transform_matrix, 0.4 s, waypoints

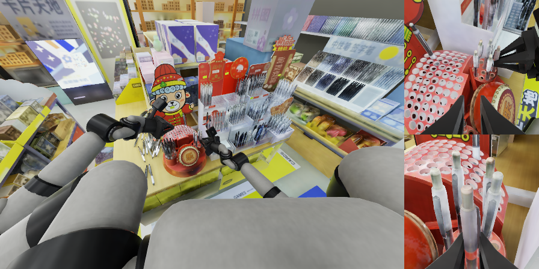R 543 47 151, 68 68 -27, 71 -70 1, 11. L 489 185 302, 56 -60 -56, -73 -68 0, 14. Base. Camera 64 63 676, 71 -3 -71, -2 -100 2
right matrix: 0.186 0.711 0.678 0.543 0.198 -0.703 0.683 0.047 0.962 0.007 -0.271 0.151; gripper: 0.011
left matrix: 0.385 -0.730 0.565 0.489 -0.411 -0.683 -0.604 0.185 0.827 0.000 -0.563 0.302; gripper: 0.014
base: 0.000 0.000 0.000

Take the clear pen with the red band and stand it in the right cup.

right matrix: 0.188 0.713 0.676 0.540 0.197 -0.702 0.685 0.047 0.962 0.005 -0.272 0.149; gripper: 0.023
left matrix: 0.407 -0.681 0.608 0.493 -0.392 -0.732 -0.557 0.203 0.825 -0.012 -0.566 0.294; gripper: 0.013
base: 0.000 0.000 0.001
